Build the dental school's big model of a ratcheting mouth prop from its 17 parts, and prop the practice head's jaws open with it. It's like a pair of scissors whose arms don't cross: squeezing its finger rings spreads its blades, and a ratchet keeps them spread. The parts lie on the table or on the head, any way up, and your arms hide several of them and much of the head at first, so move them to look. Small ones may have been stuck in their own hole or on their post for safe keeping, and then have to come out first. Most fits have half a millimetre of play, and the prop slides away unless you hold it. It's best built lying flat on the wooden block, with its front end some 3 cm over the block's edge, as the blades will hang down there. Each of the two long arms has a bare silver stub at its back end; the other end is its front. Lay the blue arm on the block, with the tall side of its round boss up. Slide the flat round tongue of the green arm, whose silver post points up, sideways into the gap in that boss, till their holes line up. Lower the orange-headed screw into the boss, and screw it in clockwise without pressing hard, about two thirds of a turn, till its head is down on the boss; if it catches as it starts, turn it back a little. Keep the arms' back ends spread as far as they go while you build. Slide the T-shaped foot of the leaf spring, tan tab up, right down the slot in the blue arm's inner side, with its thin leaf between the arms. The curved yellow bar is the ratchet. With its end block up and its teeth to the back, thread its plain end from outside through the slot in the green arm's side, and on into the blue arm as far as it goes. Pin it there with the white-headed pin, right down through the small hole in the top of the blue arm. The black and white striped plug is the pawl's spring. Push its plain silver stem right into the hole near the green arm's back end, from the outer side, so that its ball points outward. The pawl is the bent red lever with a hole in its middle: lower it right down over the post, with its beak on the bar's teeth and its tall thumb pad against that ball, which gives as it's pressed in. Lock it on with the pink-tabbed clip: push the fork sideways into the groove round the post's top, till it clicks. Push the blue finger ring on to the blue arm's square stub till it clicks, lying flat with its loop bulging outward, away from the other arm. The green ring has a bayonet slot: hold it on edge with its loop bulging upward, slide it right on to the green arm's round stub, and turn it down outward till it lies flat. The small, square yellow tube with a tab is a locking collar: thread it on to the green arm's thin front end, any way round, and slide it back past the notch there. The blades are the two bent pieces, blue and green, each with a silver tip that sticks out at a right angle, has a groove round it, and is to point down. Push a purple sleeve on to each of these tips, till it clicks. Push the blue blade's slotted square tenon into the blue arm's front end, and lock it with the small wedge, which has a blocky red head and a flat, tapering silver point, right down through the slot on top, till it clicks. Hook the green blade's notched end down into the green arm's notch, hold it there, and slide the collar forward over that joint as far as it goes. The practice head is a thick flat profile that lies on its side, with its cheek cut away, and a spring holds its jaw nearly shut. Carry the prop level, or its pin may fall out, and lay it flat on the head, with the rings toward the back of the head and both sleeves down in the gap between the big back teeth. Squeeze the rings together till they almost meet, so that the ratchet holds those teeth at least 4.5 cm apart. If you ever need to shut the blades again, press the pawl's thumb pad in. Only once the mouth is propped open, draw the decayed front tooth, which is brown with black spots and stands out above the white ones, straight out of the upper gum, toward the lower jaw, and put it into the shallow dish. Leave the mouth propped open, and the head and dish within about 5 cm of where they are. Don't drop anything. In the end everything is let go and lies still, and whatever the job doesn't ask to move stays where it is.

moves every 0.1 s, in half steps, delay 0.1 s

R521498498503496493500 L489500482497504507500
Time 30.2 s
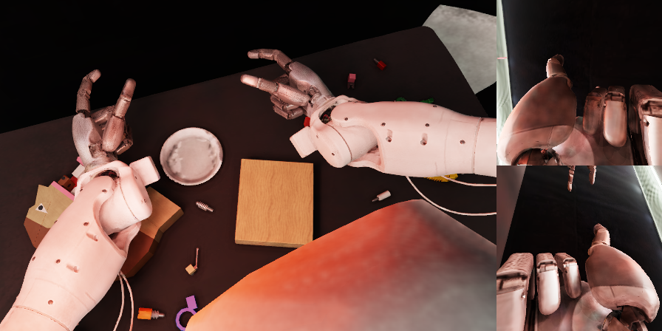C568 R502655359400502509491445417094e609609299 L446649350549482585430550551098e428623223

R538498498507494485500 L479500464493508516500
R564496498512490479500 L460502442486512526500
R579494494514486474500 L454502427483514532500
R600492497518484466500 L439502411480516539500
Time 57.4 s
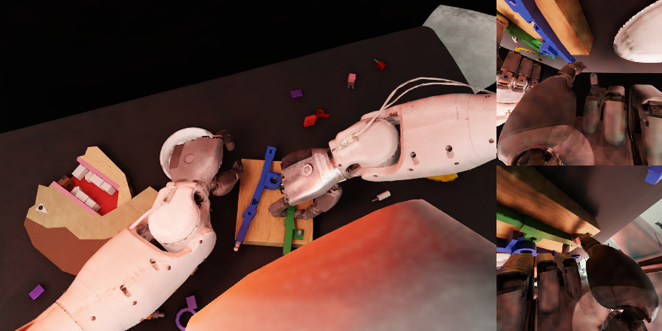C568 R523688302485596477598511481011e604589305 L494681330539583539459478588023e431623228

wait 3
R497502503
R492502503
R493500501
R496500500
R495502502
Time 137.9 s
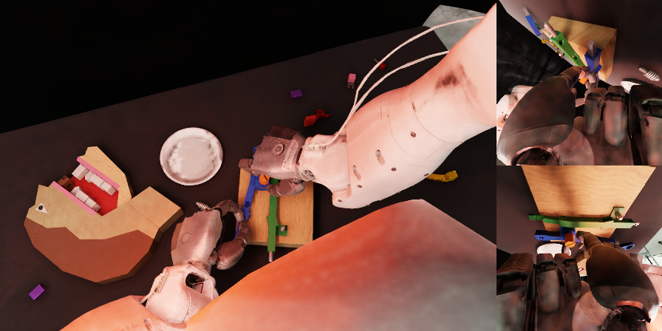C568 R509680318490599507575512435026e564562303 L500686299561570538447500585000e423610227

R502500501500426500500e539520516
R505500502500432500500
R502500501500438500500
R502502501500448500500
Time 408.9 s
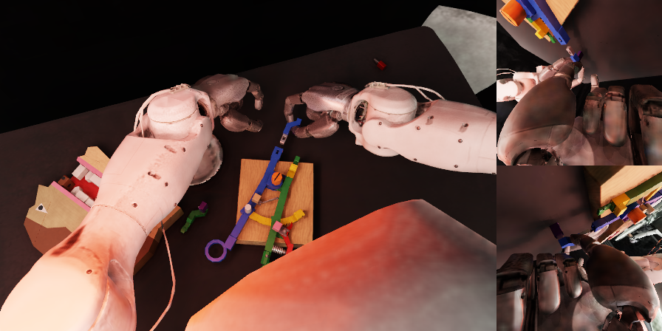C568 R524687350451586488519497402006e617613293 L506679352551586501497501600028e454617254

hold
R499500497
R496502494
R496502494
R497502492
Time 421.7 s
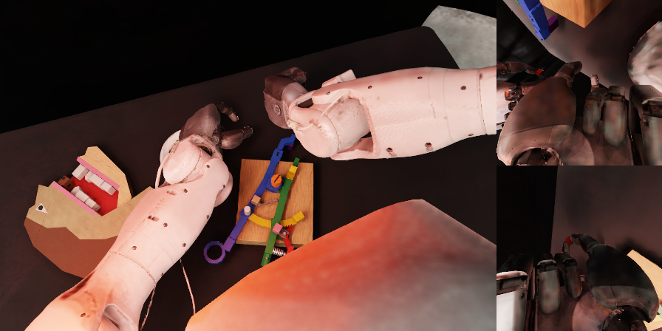C568 R525672359532562572592500460007e597586307 L498690352559573534434520572029e451630243

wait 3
R495502482502496501496
R489504466502494501496
R484506449503492503496
R479506435504488506496e486482502
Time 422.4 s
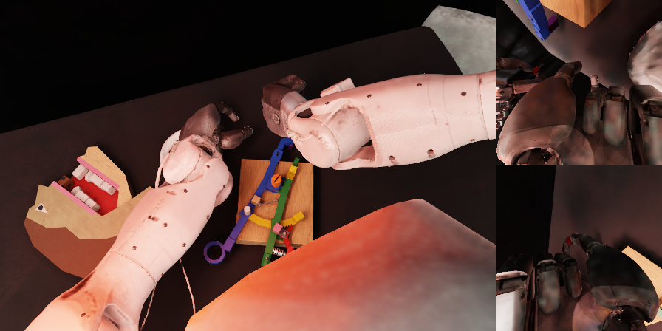C568 R523672352527562574593502464007e596586307 L498690352559573534434520572029e451630243

R478510428505486504496e476478504
R472504426505486504496
R480508438503490503496
R485510451503492503496
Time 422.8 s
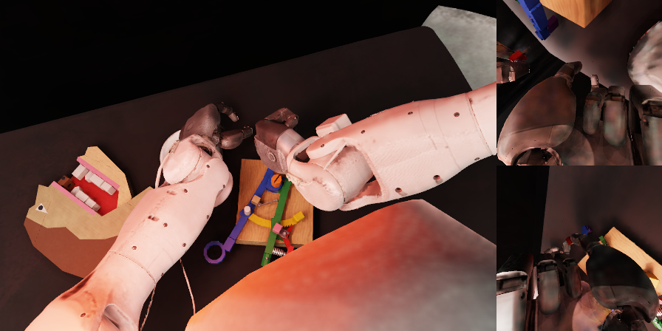C568 R518674337518560578596506472007e593585308 L498690352559573534434520572029e451630243

R491522472e477500503
R496532489e470502504
R497516497
R501504498
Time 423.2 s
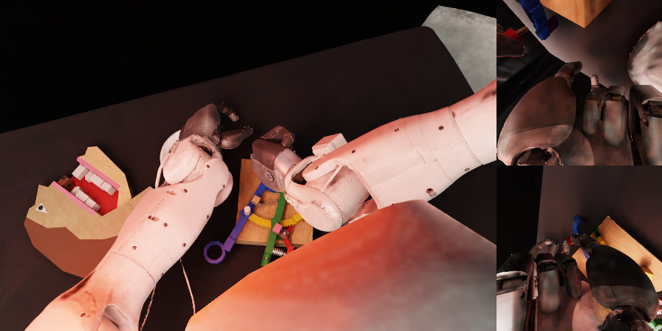C568 R517679333516560578596507474007e590586308 L498690352559573534434520572029e451630243

hold
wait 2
R500504500497498501496
R500508500495496502496
R500508500493498501496
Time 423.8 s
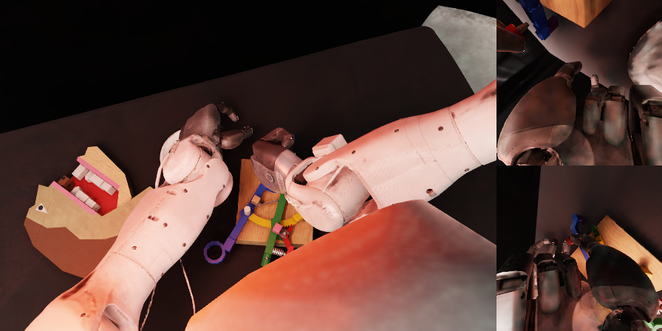C568 R517679333515562577597507476007e590586308 L498690352559573534434520572029e451630243

hold
Re490490502
Re490490502
hold
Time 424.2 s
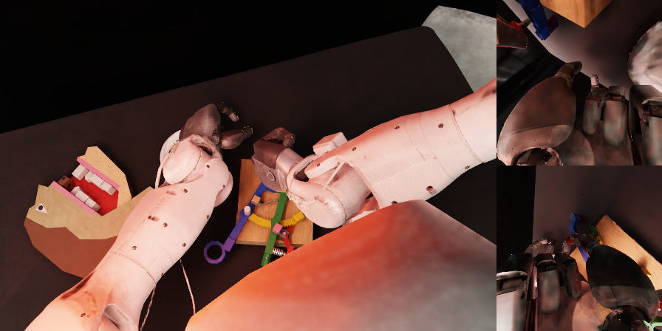C568 R517680333515563576597507475007e589585308 L498690352559573534434520572029e451630243

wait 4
R500502500
R500506500
R500508500
R500504500
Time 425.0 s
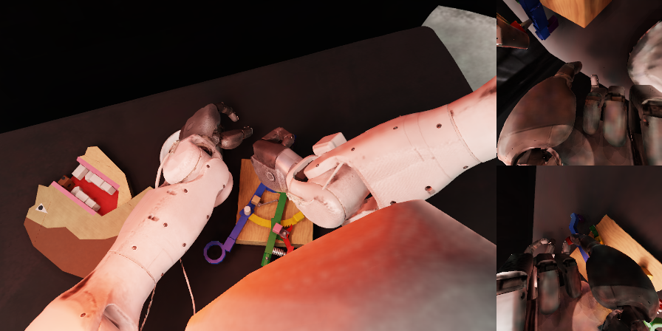C568 R517681333515563576597507475007e589585308 L498690352559573534434520572029e451630243

R500506500
R500508500
R501508498e488498501
R501506498e488494501
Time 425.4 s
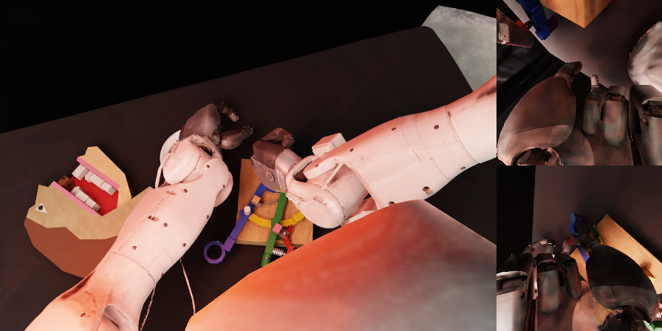C568 R517682333515563576597507475007e588585308 L498690352559573534434520572029e451630243

hold
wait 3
R500502500
R500506500499500497496
R500508500
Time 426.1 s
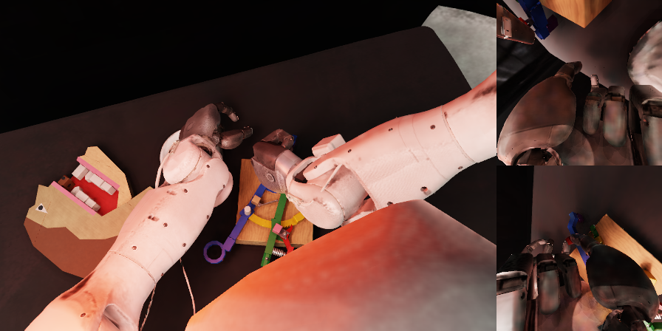C568 R517683333515563576597506475007e587585308 L498690352559573534434520572029e451630243

R500508500499500497496
R500508500498500495496
R501508498498500495496
R503508499498500495496
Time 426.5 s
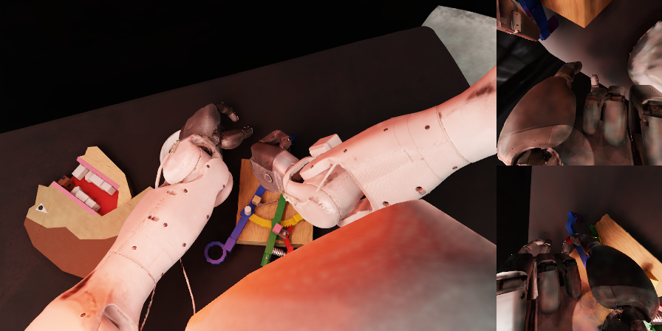C568 R517684333517564575597504476007e585585309 L498690352559573534434520572029e451630243

R503508499
R503506499
R503504497
R503504497
